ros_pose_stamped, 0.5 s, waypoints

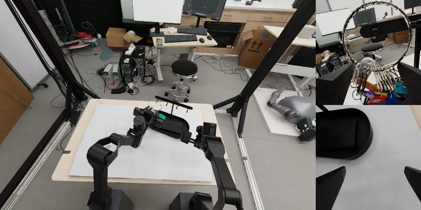R 305 -224 118, 56 11 -82, -23 -93 -28, 85. L 483 15 160, 94 -35 -3, -35 -91 -22, 61. Camera -66 -14 833, 66 0 -75, 4 -100 3
right_pose: {position: {x: 0.3052, y: -0.2244, z: 0.1177}, orientation: {x: -0.942, y: 0.152, z: -0.279, w: 0.103}}
right_gripper: {position: 0.0845}
left_pose: {position: {x: 0.4830, y: 0.0154, z: 0.1600}, orientation: {x: 0.689, y: -0.205, z: 0.693, w: 0.050}}
left_gripper: {position: 0.0611}

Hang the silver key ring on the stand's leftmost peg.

right_pose: {position: {x: 0.3054, y: -0.2243, z: 0.1176}, orientation: {x: -0.942, y: 0.152, z: -0.279, w: 0.103}}
right_gripper: {position: 0.0857}
left_pose: {position: {x: 0.5148, y: 0.0034, z: 0.1549}, orientation: {x: 0.689, y: -0.206, z: 0.693, w: 0.051}}
left_gripper: {position: 0.0205}
